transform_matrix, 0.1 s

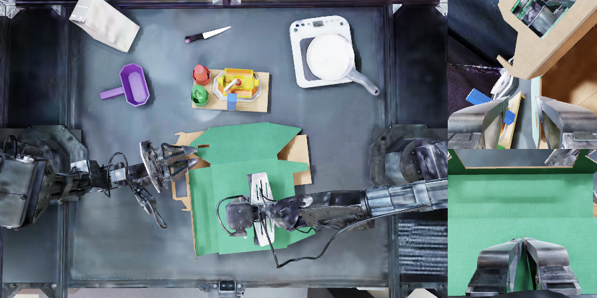R -100 -10 91, -7 67 -74, 100 9 -1, 0. L 20 81 84, 23 -97 -6, -62 -11 -78, 29. Camera 2 4 852, 4 1 -100, 0 -100 -1
right matrix: -0.065 0.996 -0.066 -0.100 0.739 0.092 0.668 -0.010 0.671 -0.005 -0.741 0.091; gripper: 0.000
left matrix: -0.747 -0.623 0.234 0.020 -0.216 -0.105 -0.971 0.081 0.629 -0.775 -0.056 0.084; gripper: 0.029

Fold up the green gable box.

right matrix: -0.066 0.996 -0.067 -0.100 0.738 0.094 0.668 -0.010 0.671 -0.006 -0.741 0.091
left matrix: -0.746 -0.630 0.215 0.010 -0.202 -0.094 -0.975 0.077 0.635 -0.771 -0.057 0.081; gripper: 0.030
